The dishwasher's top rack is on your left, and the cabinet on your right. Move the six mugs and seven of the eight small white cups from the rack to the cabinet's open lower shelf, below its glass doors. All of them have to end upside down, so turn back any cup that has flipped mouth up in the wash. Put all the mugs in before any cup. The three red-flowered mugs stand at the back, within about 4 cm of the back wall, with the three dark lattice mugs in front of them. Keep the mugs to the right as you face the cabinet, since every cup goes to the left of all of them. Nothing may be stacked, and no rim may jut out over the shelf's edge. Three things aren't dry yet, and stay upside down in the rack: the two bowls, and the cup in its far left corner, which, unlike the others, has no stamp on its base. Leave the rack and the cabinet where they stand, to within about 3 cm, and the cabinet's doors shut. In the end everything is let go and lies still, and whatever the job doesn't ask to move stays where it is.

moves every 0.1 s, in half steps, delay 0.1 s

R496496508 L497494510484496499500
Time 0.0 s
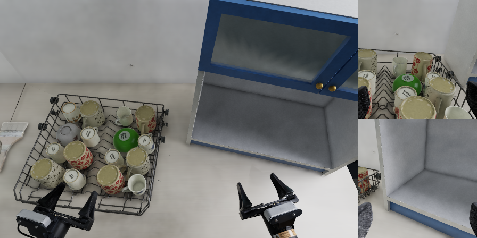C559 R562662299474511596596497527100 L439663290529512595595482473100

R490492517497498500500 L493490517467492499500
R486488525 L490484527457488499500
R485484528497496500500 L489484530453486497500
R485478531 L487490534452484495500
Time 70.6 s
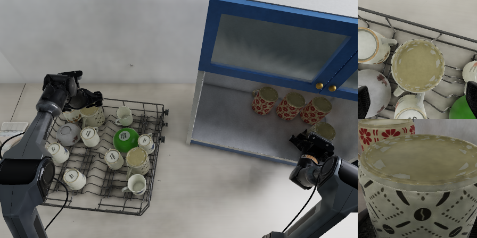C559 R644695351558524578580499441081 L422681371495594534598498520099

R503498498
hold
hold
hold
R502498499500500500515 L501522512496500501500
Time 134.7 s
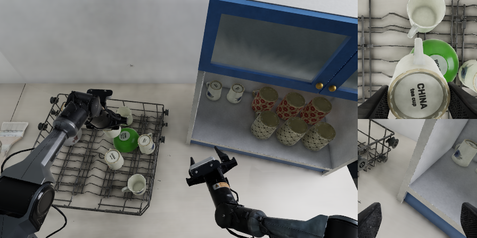C559 R526679323477539589587467536081 L450681350505596527600495499058

R435478458504468499500 L588464489505474479490
R430474461504468499500 L588466486505472479490
R428476468504470499500 L588466481504472478490
R428476475506472501500 L588464479504474478490
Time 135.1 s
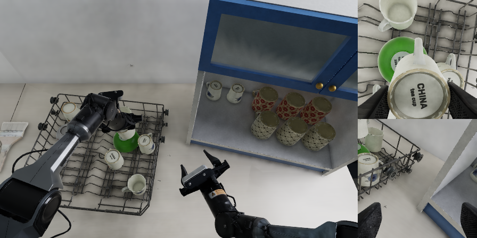C559 R516675317464536586581466548081 L464679347509595528598487513058

R441486493504482502500 L587462477504474478490
R453496507503488500500 L587460477502474476490
R467506506498494501500 L586462472502474476490
R481510504 L584462469501474477490
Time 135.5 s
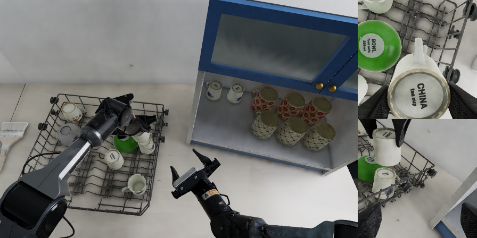C559 R509672317456532584577464553081 L477676343514595529594478527058

R488510501 L583464465499474478490
R491510501 L581464466498474477490
R491510501 L575468463498476480490
R491510501 L563472464496480481490
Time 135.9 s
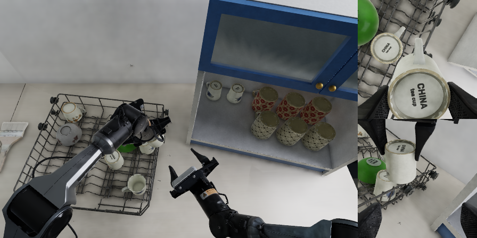C559 R509672317456532584577465553081 L489674337518594529587471540058

R493508500 L552474470498482484490
R494506499 L533476481499488488490
L528476485500490490490
L527476486500492490490
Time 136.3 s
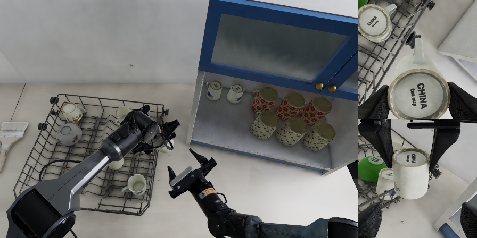C559 R508673317456533583577465554081 L495674333520594528582468548058

L527478486500492490490
L525478487500494490490
L523476488501494492490
L522476489501494492490
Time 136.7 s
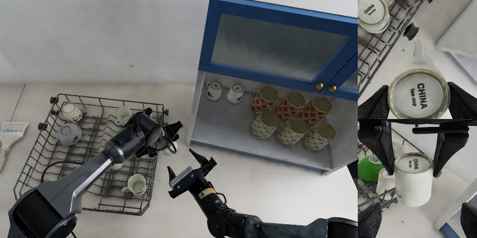C559 R508673317456533583577465554081 L498674330521594528579467551058

L522476489501494492490
L522476489501494492490
L515478494503496493490
L512478496503498493490
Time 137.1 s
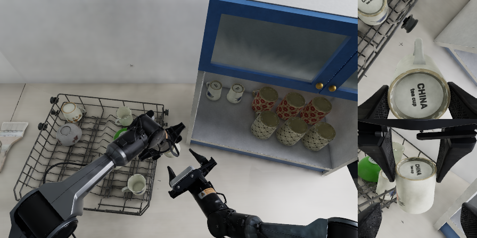C559 R508673317456533583577465554081 L500674328522594527577466554058

L508476501504500495490
L508476501504500495490
L507478503504500495490
L506478501
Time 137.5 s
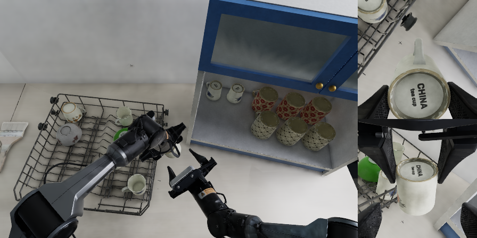C559 R508673317456533583577465554081 L500673328523593528577465554058

L506482501
L504488499
L502494499
hold
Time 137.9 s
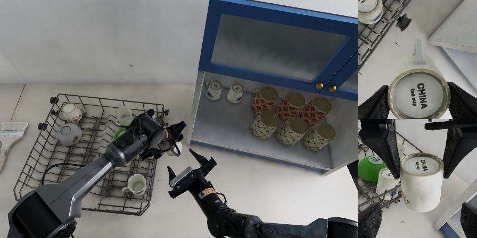C559 R508673317456533583577465554081 L501671329524593529576463553058

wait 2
R492508520503498500500
R483516542507498500500
R475522558507498503500
R471518563507498503500
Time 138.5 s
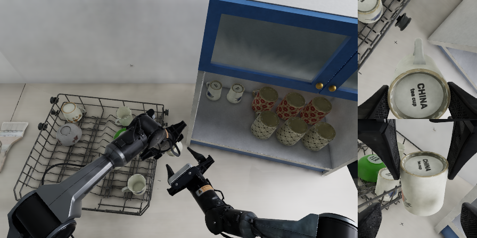C559 R505676322455533583576464555081 L501671329524593529576463554058

R473512559505498504500
R475508555505500504500
R482502540
R490498527
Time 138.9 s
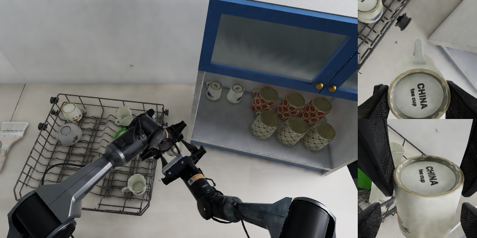C559 R501680330454532583575465555081 L501671329524593529576464554058

R497494517
R500494510
R503494508
R504494505
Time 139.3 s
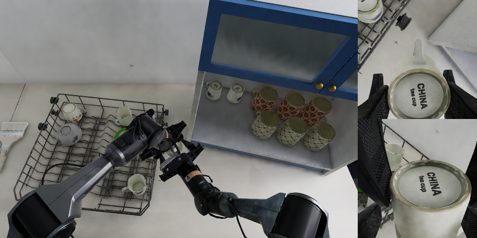C559 R500680331454532583575465555081 L501671329524593529576464554058

R504492505
R505492506
R504494505503502500460
R501496504503500500460
R500496503502500499474
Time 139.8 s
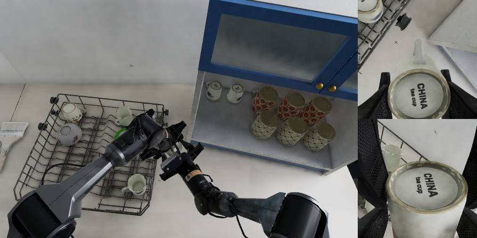C559 R500680332455531584576464554060 L501671328524593529576464554058

R498498501502500499482
R498498501502500499482 L503500500500500500525
R498498501500500500482 L502498499500500500525
R512502499504500502490 L498488497500500500519
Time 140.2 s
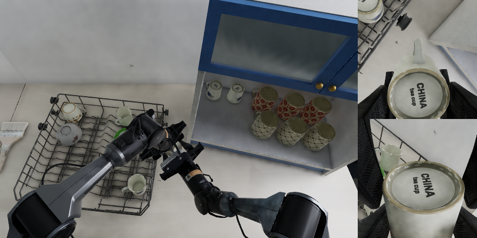C559 R500680332455531584576464554060 L501671329524593529576463554079

R523506498506502505490 L494482492
R549518499502508506490 L474480494498502504500
R569530500494512505490 L453480499499502508500
R582536500488516504490 L434492508498504511500
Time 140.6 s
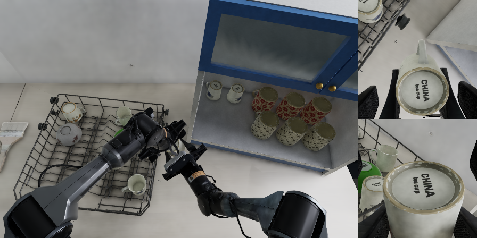C559 R506682333457529585578465552060 L499667327524593529576463553082

R586536500485518503490 L418504517498504514500
R586530500485520503490 L411518517497504517500
R586526500486520505490 L412526514496506518500
R583516509489522508490 L413532509493506517500
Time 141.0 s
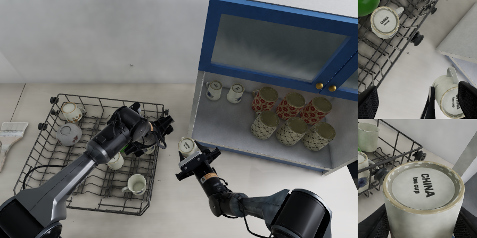C559 R519687334466535587584469545060 L487666330520594529579467552082

R582510518489524513490 L412534504493508517500
R567490535496524518490 L411538500490508517500
R553478550500522520490 L412538497490508517500
R546474561502522520490 L414540493489508515500
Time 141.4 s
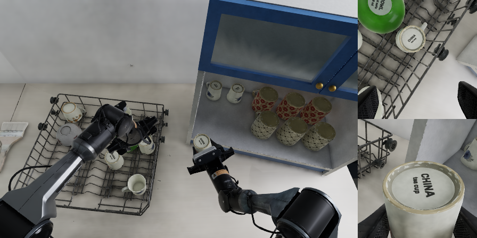C559 R531687339476536590591477534060 L474670332514596526583474550082

R539472568505520521490 L415540488487508517500
R540480570504520519490 L417540484486508515500
R540490570503518518490 L414540480486508515500
R545496569503518515490 L416542476485508513500
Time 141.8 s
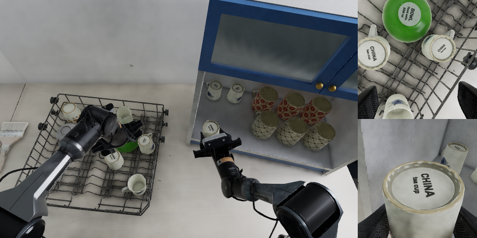C559 R538683351483530594597486522060 L461675330509598520586482548082

R546498568502516513490 L418544475485510513500
R550502565502516513490 L433550479484508512500
R550504565502516513490 L447554484484506509500
R553510563501514512490 L467552492487504507500
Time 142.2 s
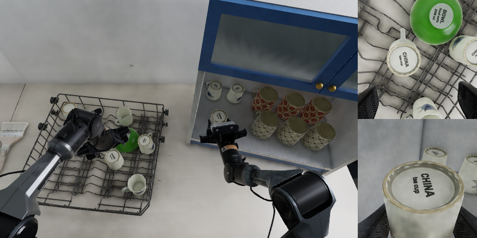C559 R546683363491527596599492512060 L451680327505599514588489546082

R554512562501514512490 L482554498489504505500
R553514563500512510490 L491542501494502505500
R548516564500512510490 L493530500
R530516569497506507490 L492520499
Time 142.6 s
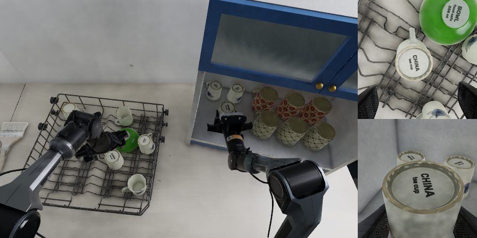C559 R555685374497526597600497504060 L450684327504599511589492545082

R515514576 L492518499
R505510551 L493518497
R500512544498500501490 L493518497
R499514543 L493514497
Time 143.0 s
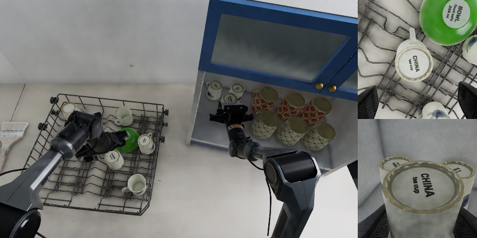C559 R557687384498526597600499503060 L449685327504599510589492545082

R499514547 L494510499
R501508532 L496504501
R502514513
R501520502496500501490
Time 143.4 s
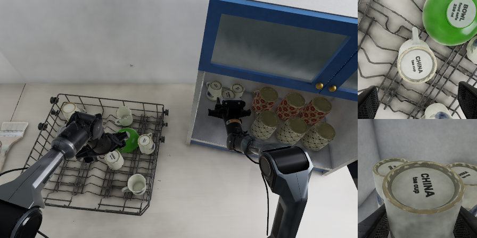C559 R557690390498526596600499502060 L449687327503600509589493545082

R500524497
R500520497496500501490
R500514497
R500512497
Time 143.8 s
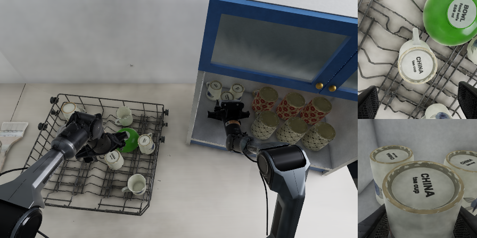C559 R557694390498529596600499502060 L449687327503600509589493545082

R500514497498500501490
R500512497
R500506497
hold
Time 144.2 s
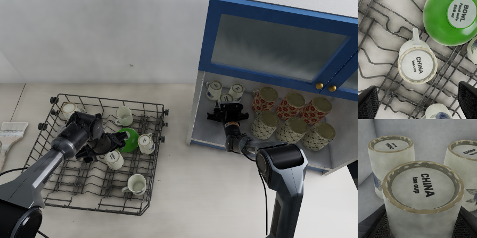C559 R556697389498531595600499503060 L449687327503600509589493545082

R502496499
R502496499
R502496499
hold
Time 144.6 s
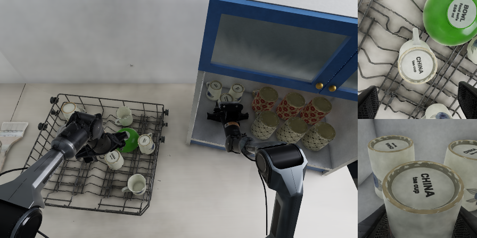C559 R556697390498530595600499503060 L449687327503600509589493545082

hold
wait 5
R500498500500500500514 L501522504496500501500
R500498500500500500514 L501544512488500501500
R500498500498500501511 L501560514488500501500
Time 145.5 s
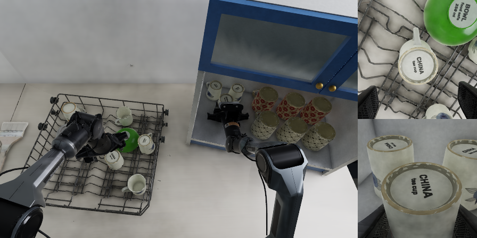C559 R557696389498529596600499502071 L448690327502600506589496545082

R499502498 L503562518490500500500
R500500480 L505556514
R499496461 L507552510
R498488440 L507536507
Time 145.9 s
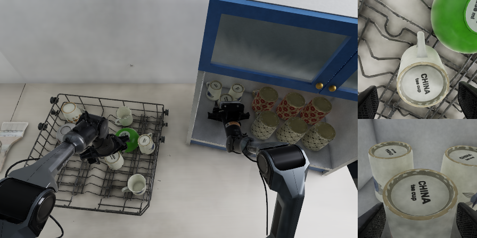C559 R558694386498530595600499502073 L448701329500600502589499545082

R499480430 L506526501
R486468429500492500500 L504514499
R474460433503486500500 L506508498
R460454440503478500510 L506504498
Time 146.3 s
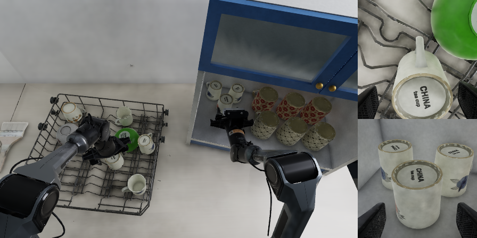C559 R557689376496530595600499505073 L448703329500600502589499545082

R449454443503472500510 L506502498
R442456443502468499505 L506502498
R441464442500466497500 L505502496
R440474437499464496500 L505502496499500498460
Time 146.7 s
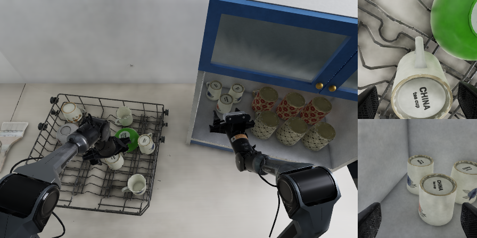C559 R550679367481526595598499520082 L448703329501600502589498545082

R442478433496464495500 L503502498500500500460
R443482430497462492500 L503502500500500500473
R443484430497462492500 L500502500500500500485
R443486430497462490500 L500480500500500500485
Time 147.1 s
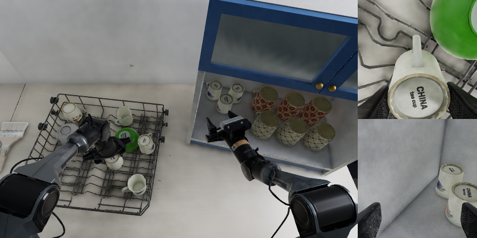C559 R540673357462525589592496540082 L448704329501600502589498545058

R441488432499462488500 L500460500502500499484
R444490432499462486500 L500434500506500498490
R444492432499462486500 L501410502512500496490
R443496428500460483500 L507400503518498494490
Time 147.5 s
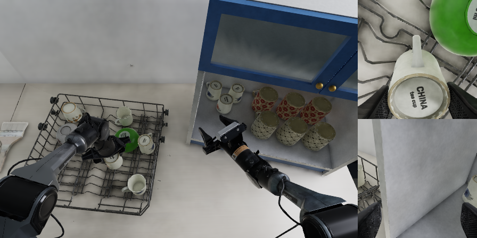C559 R532668346446525580581490558082 L448698329502600504589497545058

R443500425500460480500 L510402500520496493490
R448508424501458474500 L532418507520486490490
R452512423502458472500 L552430514518478487490
R457518427502460469500 L573442519516472484490
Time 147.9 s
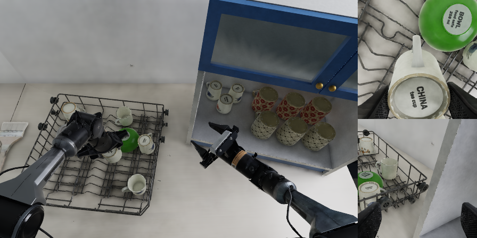C559 R523667334431529566563479575082 L451686330505599514586489549058

R460522428502460469500 L580446519513470483490
R462526436504462468500 L581450516512468482490
R463528445504464468500 L582452515510468480490
R465522476504476478500 L581458510509470479490
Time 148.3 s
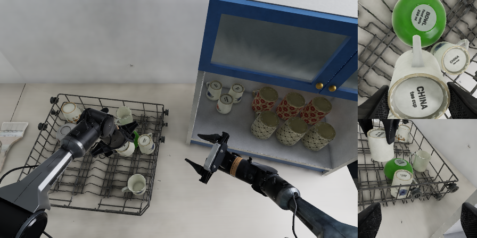C559 R516670322423540549539468587082 L464679332511597521576478561058

R468514501503488488500 L583458509508470477490
R479508512 L583460506506470478490
R491510514 L585460505505470476490
R497508512 L586464500504470478490
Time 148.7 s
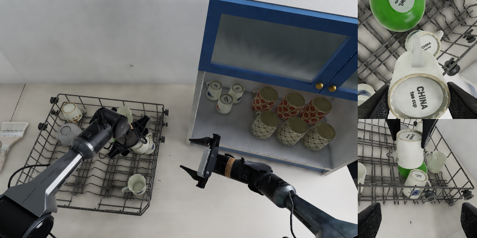C559 R512671321421542545532465588082 L476675333517595525563470572058

R498508511 L587468494501470477490
R498506511 L582474490499472478490
R499506513 L571480489498476480490
R500506510 L559482490498480484490
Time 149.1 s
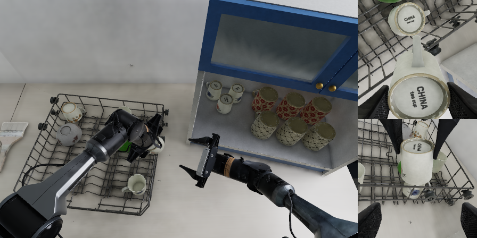C559 R512671322422543545532465588082 L489673330522594526548466581058

R499504506 L541482495499486488490
L535482497500488490490
L530482498500490490490
L531484495500490490490
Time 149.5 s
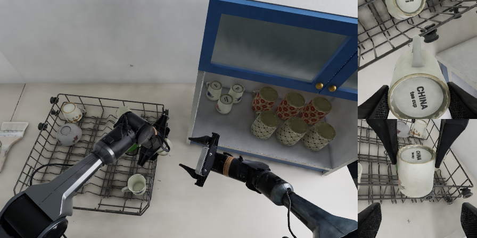C559 R512672322423543546533465588082 L494673329524594526541466585058

L529484496501492492490
L528484497501492492490
L526484499501492492490
L526482499501492492490
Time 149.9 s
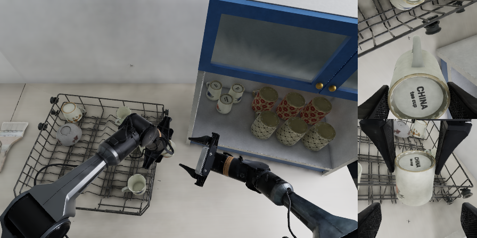C559 R512672322423543546533465588082 L497674327525594525537467587058

L524482500503494493490
L520482500503496493490
L514482502504498495490
L511484505504498495490
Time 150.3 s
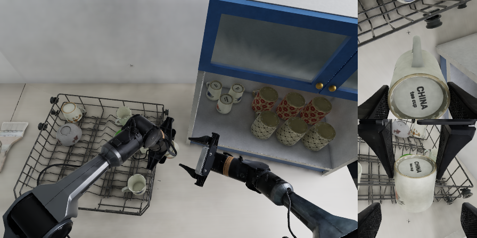C559 R512672322423543546533465588082 L499674327526593525534467588058

L509484506505500496490
L509484506505500496490
L511484505505500496490
L508486504
L504490502
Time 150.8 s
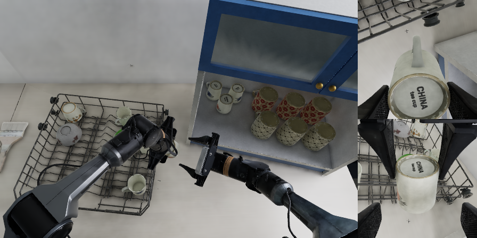C559 R512672322423543546533465588082 L500673327527593526534466588058

L501494502
L500494500
L500496500
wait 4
R483510507501500504500
R466522517501498509500
R451526525503498508500
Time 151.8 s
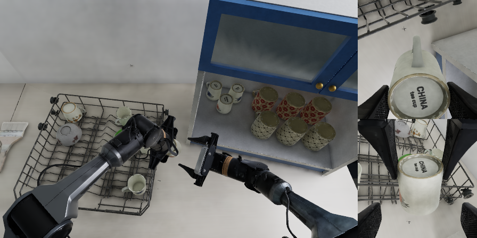C559 R510674323422543546533466588082 L500672327527593526533465588058

R447522529503498508500
R448516527505500506500
R453512527504500505500
R466506517
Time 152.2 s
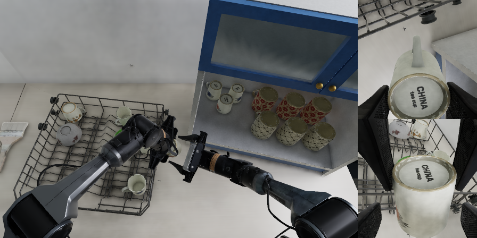C559 R502679328421541546533466588082 L500672327527592527533465588058

R477500512
R486498505
R492498503
R496498501
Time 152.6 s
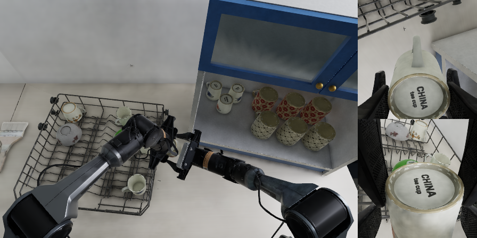C559 R499680330421541546534466588082 L500672327527592527533465588058

R497496500
R497496500
R497496500
R497496500500498503460
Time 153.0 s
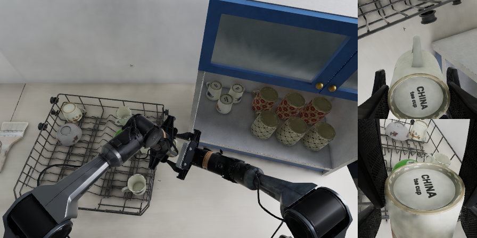C559 R499680330421541546534465588082 L500672327527592527533465588058

R497496500500498503460
R497496500501500502474
R499498498501500502482
R499498498501500502482 L500498500500500500525
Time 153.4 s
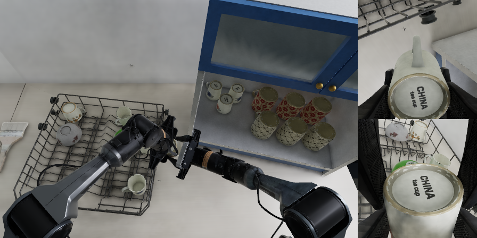C559 R499679330421540546534465588060 L500672327527593527533465588058

R499500498498500501482 L500498500499500498525
R510502500501500504490 L495490496499500498519
R521504502503500508490 L493482493
R546508506498512511490 L480472502501508504500
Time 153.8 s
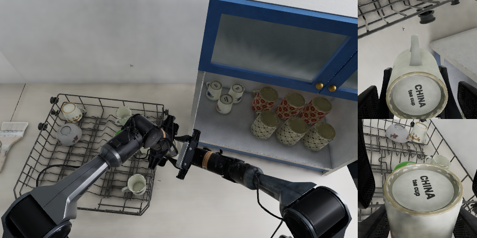C559 R499679330420538546534466588060 L500670327528592528533464587082

R569512514493524510490 L468470511504516509500
R584512518487534512490 L454482528509526516500
R587506519487538512490 L449496542511532519500
R588502516488540514490 L446510551511536522500
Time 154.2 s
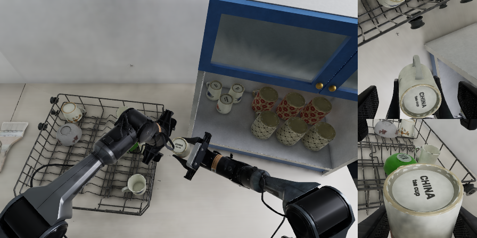C559 R510683332425537555548474584060 L496665331528591530544460581082

R587504514488540514490 L445520554510538525500
R588508516486540515490 L444528555509538526500
R588510516486542515490 L443532554510540527500
R583504526490542517490 L443530554509540526500
